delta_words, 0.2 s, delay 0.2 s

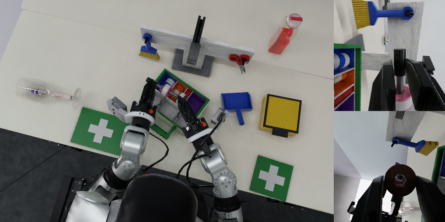R 37 779 231, -44 -5 89, 13 98 12, 31. L -40 783 276, 22 18 96, 4 -98 18, 13. Camera 940, 0 97 26, 100 0 0

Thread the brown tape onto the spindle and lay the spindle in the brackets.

R left 9 down 2 away 6 tipaway 0 close 31 L close 13
